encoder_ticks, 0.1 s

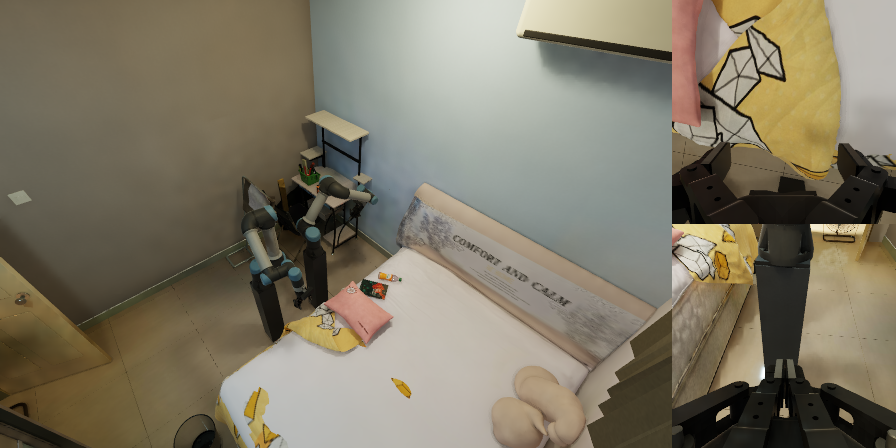R joints -277 -54 85 -64 -100 -187, 37 -693 831, -7 84 -54, 100 9 1, 1. L joints -9 -96 123 -126 -85 -19, -464 167 923, -17 -6 -98, -17 98 -3, 85. Camera -1479 746 2666, 57 -47 -67, -65 -76 -1
-1106,1432,3018,1318,911,-79,1,1943,960,3443,615,1082,1836,85

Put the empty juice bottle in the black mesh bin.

-1106,1432,3018,1318,911,-79,0,2126,1022,3414,524,1080,1889,85
